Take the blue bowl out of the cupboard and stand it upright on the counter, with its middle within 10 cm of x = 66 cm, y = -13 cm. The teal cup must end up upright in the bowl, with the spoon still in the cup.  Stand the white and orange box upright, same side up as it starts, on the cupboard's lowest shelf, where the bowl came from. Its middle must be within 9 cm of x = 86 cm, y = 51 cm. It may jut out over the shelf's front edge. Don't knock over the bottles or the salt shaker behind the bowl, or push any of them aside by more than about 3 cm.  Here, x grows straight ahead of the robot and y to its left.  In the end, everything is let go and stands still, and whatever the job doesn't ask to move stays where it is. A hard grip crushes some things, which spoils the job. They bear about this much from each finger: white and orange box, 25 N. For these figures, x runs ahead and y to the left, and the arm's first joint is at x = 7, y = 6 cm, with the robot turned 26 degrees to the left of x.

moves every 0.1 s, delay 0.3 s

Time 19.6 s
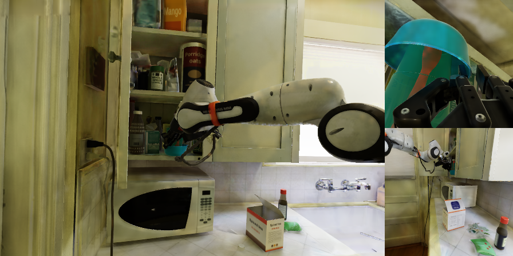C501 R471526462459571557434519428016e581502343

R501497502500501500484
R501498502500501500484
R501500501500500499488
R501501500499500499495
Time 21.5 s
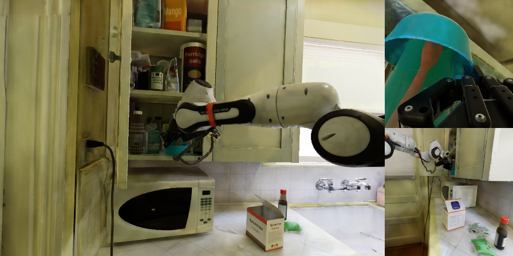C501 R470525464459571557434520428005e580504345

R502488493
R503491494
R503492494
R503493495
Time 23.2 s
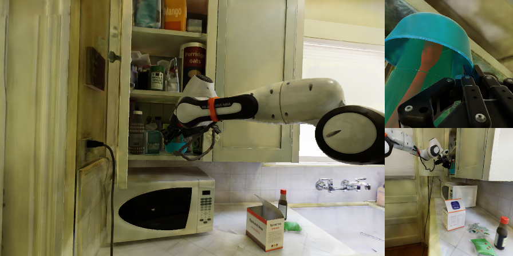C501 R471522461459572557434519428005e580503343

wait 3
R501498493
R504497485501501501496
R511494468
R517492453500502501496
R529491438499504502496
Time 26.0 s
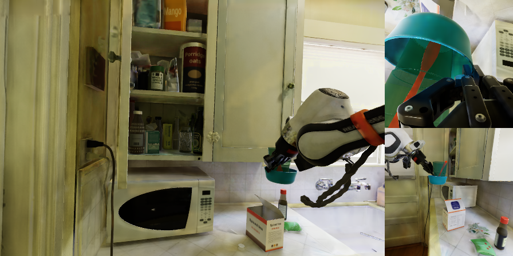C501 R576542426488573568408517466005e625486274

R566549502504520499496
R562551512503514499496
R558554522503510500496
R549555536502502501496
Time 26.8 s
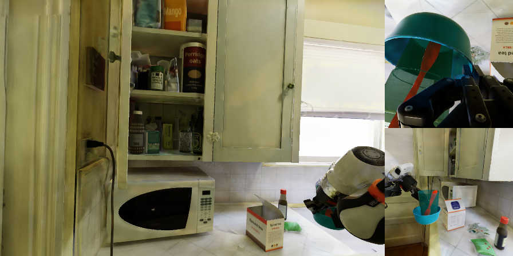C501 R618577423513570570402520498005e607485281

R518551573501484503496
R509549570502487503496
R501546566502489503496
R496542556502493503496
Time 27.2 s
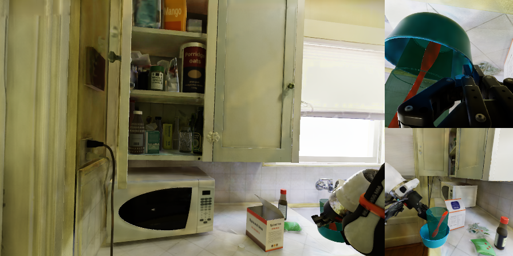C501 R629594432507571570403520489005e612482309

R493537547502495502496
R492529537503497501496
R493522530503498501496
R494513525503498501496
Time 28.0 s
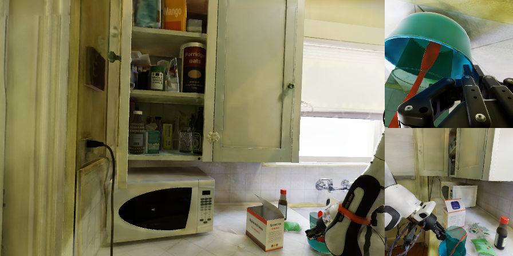C501 R630614448498572570404518480005e629492340

R496499517
R497501512
R498502506
R500501502
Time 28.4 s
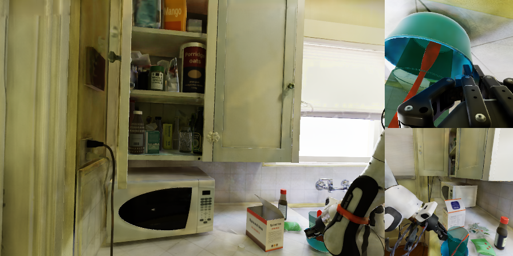C501 R630614450498571571404518479005e629493341

hold
R500499498
R500498497
R499498497
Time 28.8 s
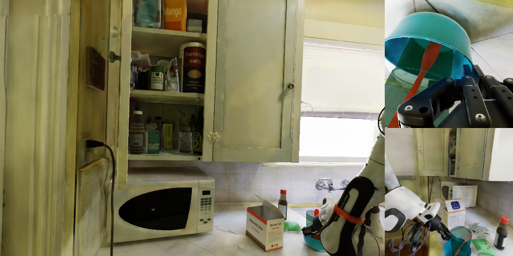C501 R630615453497570571404518479005e630494344

R499498497
R499499497
R499499497
R499499497
R500499497
R500499497
R500498497
R501498498
R501498498
R501498499
hold
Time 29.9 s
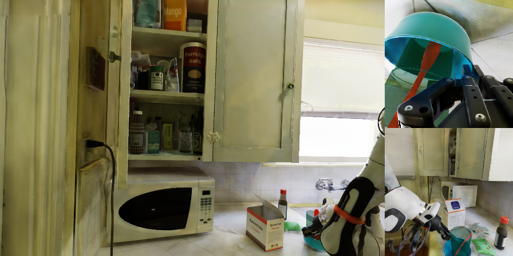C501 R629615453497570571404518479005e630494344

hold
hold
hold
hold
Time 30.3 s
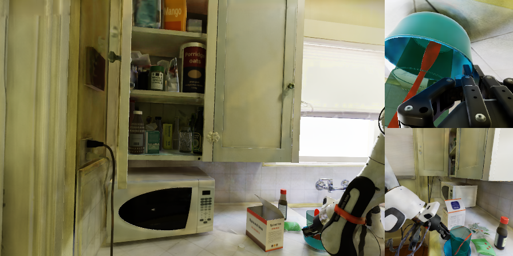C501 R629614453497570572404518479005e630494343

R500501500499501500514
R500501500499501500512
R500501500499501500510
R500502500
R501496493
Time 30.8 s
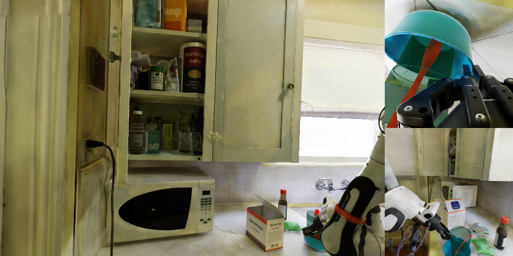C501 R630614453497570572404518479011e630494343

R501490486
R500477472
R499465460
R492463454496501501500
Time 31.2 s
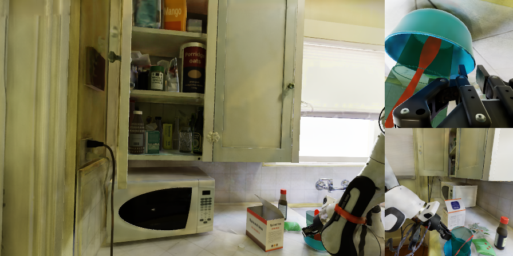C501 R630613452497570572404518479016e629493342

R486465452494501500500
R481473458493502500500
R478479464493502500500
R479486473494502500500
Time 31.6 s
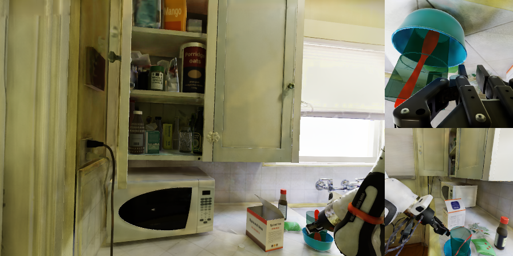C501 R628605444496570571404517478016e626488332

R481490479495503500500
R486493485496503500500
R486494489496502501500
R486494491496501501500
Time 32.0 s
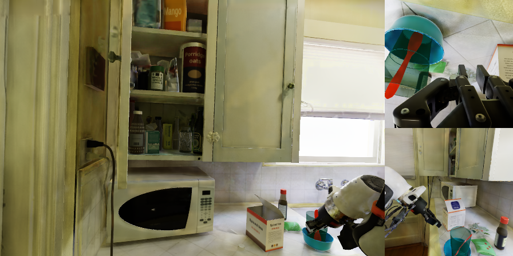C501 R621600434496575566404514478016e619483318

R488493495497501501500
R488492499
R487492501498501500500
R486494500497501500500
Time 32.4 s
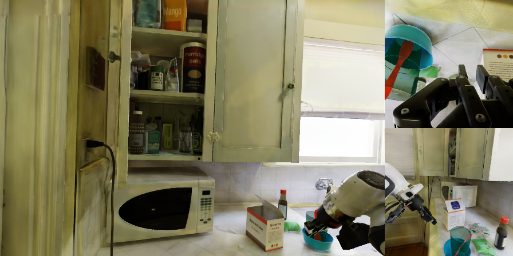C501 R617599428496578563403512478016e616482312

R486494499497501500500
R487492500497501501500e483502514
R486492502496501501500e479502514
R480490499496501501500e475503511
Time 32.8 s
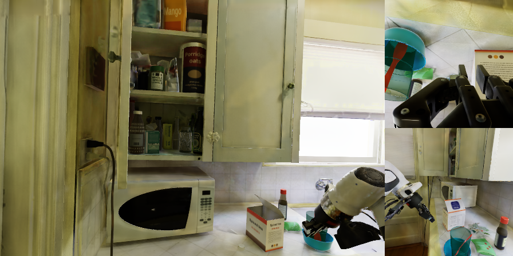C501 R613598425496579561403511479016e616482310

R472488495495500503500
R456480495498501504512
R443473495501502505512
R438467505509503504509
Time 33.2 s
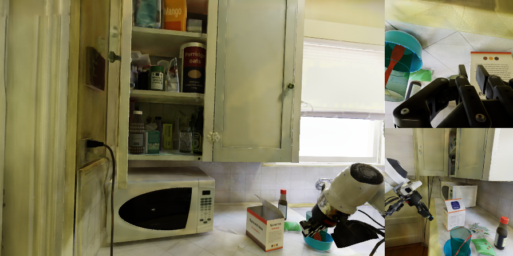C501 R610597423498581559403512480016e610482310

R439463514516503502500
R451466520518503500500
R461474519517503500500
R477485511510503501500
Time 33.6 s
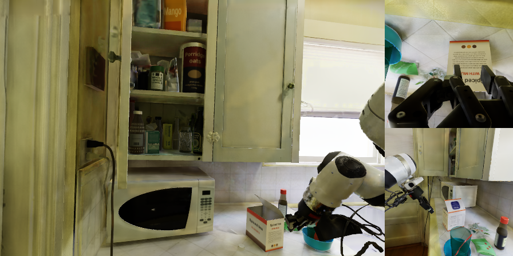C501 R596591424497579562402510483028e602483307

R488494506505502502500
R495499503501501502500
R496501502
R495502501
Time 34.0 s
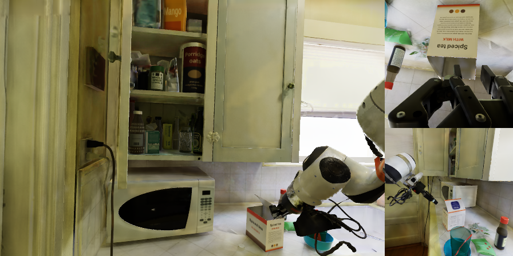C501 R586583429500567574402514486028e600483299

R493502501
R493502501
R494502501
R497503501
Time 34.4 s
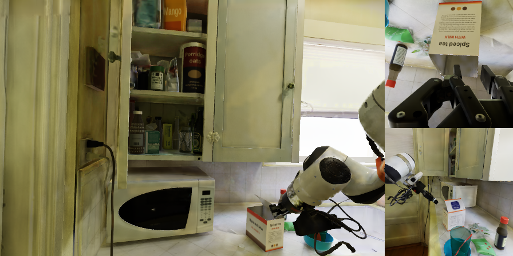C501 R586583429500567574402514488028e601483299

R498503501
R500503501
R500502502
hold
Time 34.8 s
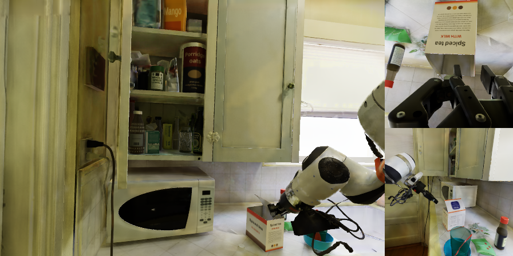C501 R585583429499567574402513488028e601483299

hold
R499498502
R499497501
R500497501
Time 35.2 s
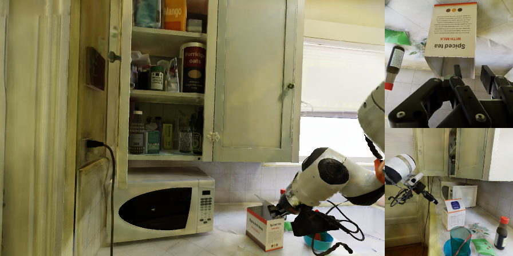C501 R585584429499567574402512488028e602483300

R500498501
hold
hold
hold
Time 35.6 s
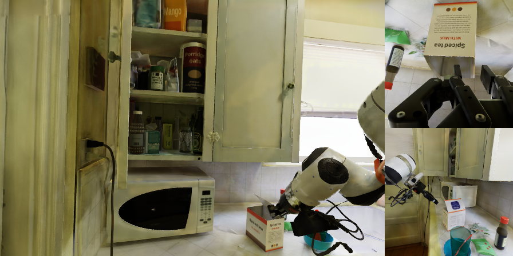C501 R585583429499567574402513487028e602483300

hold
R497504507500500501500
R494507515500500502500
R489512526500500503500
R485517533499500505500
R484520534498500505500
R483520533498500505500
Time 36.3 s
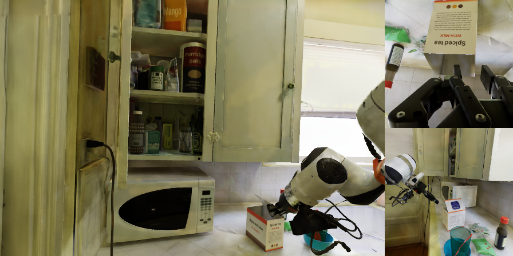C501 R584583431499567575402513488028e603482302

R486516524498499504500
R488510515
R498504511
R508500509
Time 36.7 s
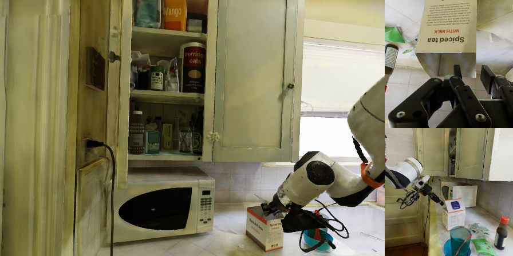C501 R582587440497567574401509488028e607482312

R519493511501500498500
R528488512501500497500
R528484511501500496500
R525482508500499496500
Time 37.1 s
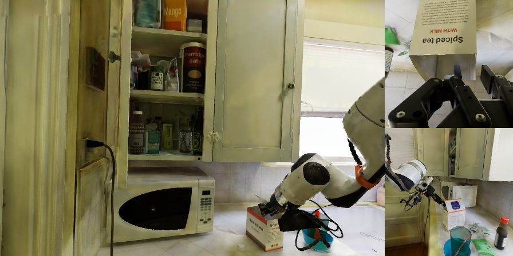C501 R582589443496568573401507488028e610483317

R505489500500495496500
R488496493500490495500
R469504487501485493500
R458508485502482491500
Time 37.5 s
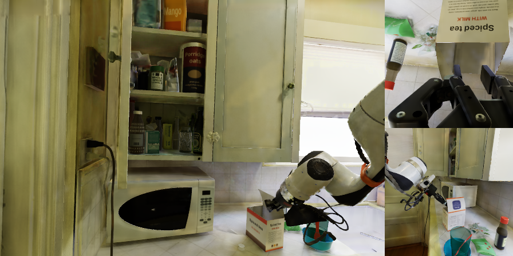C501 R590585448500567575401512489028e611483318

R457515494502483493500
R461521505502486495500
R473527520502492498500
R481532530501496500500
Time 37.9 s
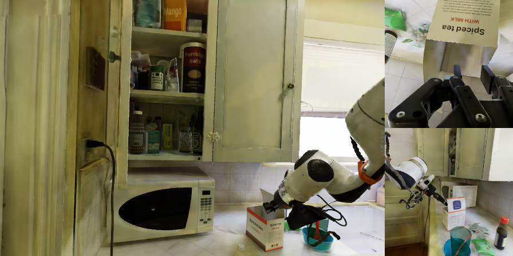C501 R584587445495567574405521475028e611483318

R487533533
R489531533
R490525528
R490519524
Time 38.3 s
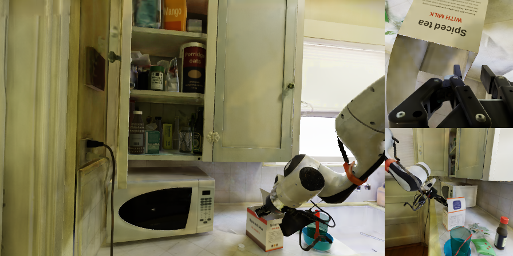C501 R577593449492565575409525468028e613485325

R491511516
R493505510
R494501505
R496499503
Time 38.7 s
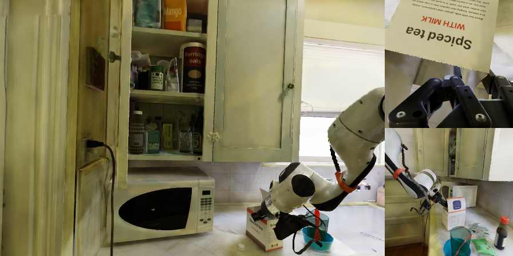C501 R576600456491566575408524468028e617489336

R496498502501499500479
R497498501501499500479
R497499501501499500483
R499500500501499500492
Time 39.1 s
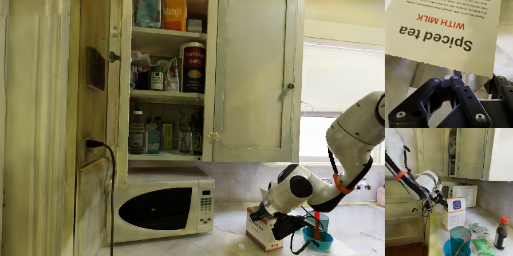C501 R575602457491566574408524467026e618490338

hold
Re495500500
Re495500500
hold
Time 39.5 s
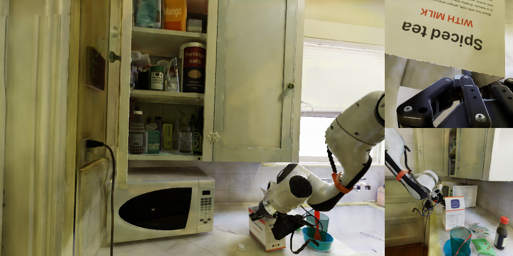C501 R574601458490566575409525466007e617490338

hold
hold
hold
R499498498
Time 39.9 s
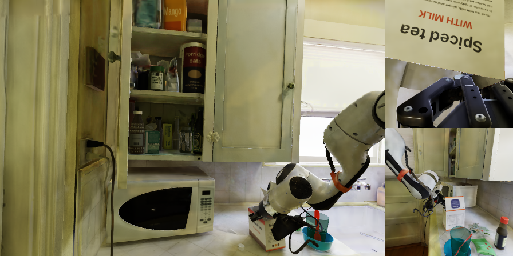C501 R574601458490565575409525467007e616490339

R499498498
R499498498
R499498499
R500492498
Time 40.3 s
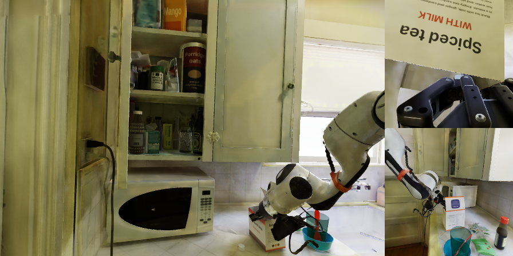C501 R574602458490565575409524467007e616490339

R500487497
R499478496
R499470496
R495462493
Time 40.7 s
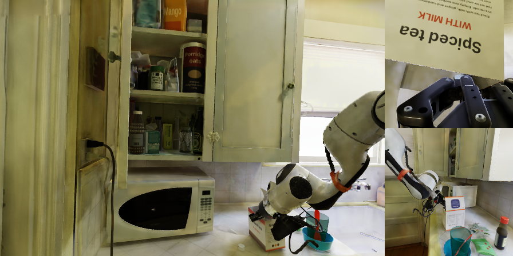C501 R574601458490565575409524466007e616490338

R492458490
R488459486
R487462482501501497500
R490469481501501496500
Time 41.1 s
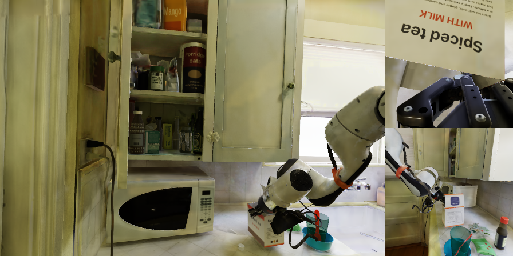C501 R572595457488566574408522466007e615488335

R494475481500501496500
R501485485500501496500
R507493489500501496500
R510498493500501496500
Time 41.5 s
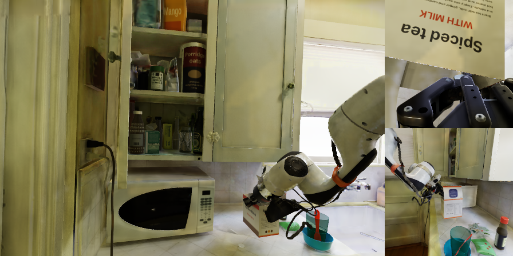C501 R565584454487565575408521466007e612486327

R510500495500501497500
R509501497
R508500497
R507500498
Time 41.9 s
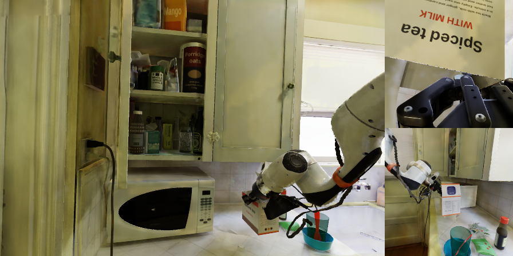C501 R564581452488565575408522466007e611484323

R505499498
R504499499
R503499500
R502500501
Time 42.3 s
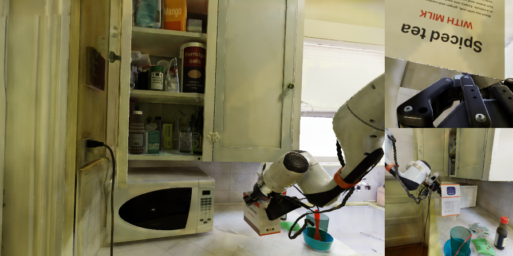C501 R565581451489566575409523467007e611484322

R502500502
R501501502
R500501502
R499501502
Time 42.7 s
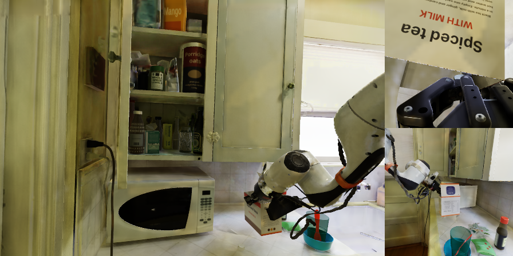C501 R566581451490565575409524467007e611484321

R498501501
R498501501
R498501501
R498501501
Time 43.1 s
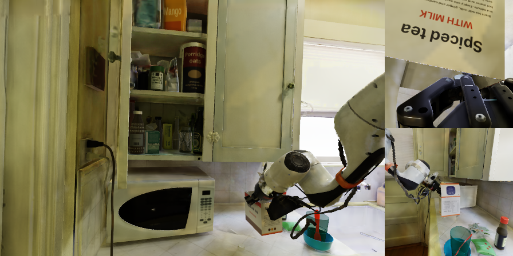C501 R567581451490565575409524467007e611484321

hold
hold
hold
hold
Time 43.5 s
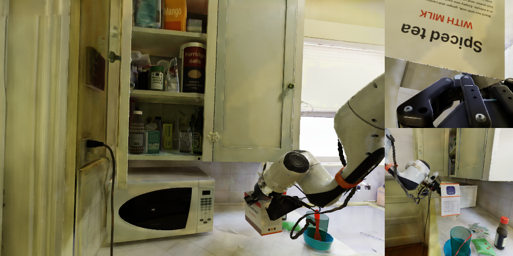C501 R566581451491565575409525467007e611484321

R497494499
R494487496499500501500
R492481493499501501500
R492476488
R493473484500500501500
R493470481500500500500
R492468480501501501500
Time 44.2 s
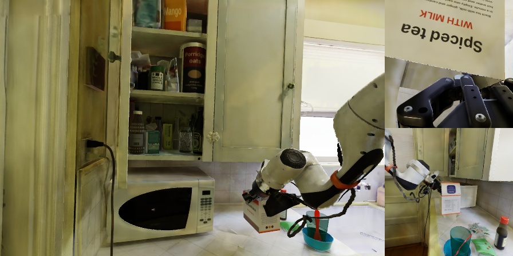C501 R564578452490566574408522468007e610484319

R491466479
R490460477501501501500
R489453476500502501500
R482439471
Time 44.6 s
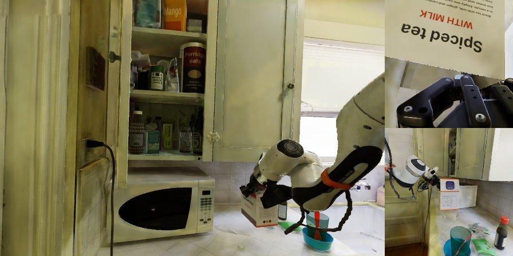C501 R561571449490567574407520469007e609482312

R476428466500500502500
R469418462500498503500
R465412462500496503500
R461411464500491502500
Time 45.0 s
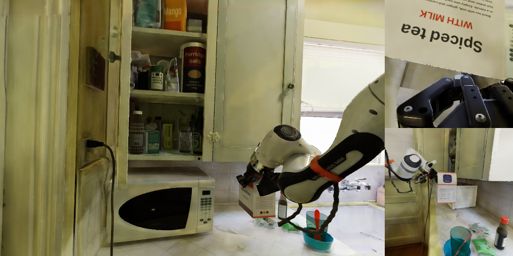C501 R556559444491567573406519471007e610482302

R457413467500488502500
R449418473500484501500
R442424479500481501500
R430435491500478500500
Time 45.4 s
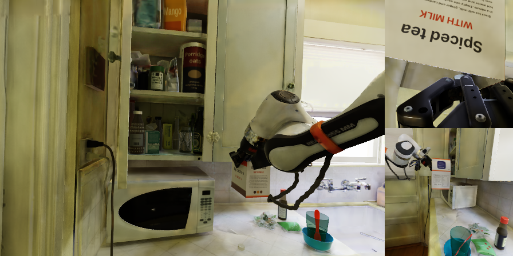C501 R545535433486567573407516467007e616482289

R421445502500476500500
R411461518500475500500
R403474531499475499500
R401486546499477499500
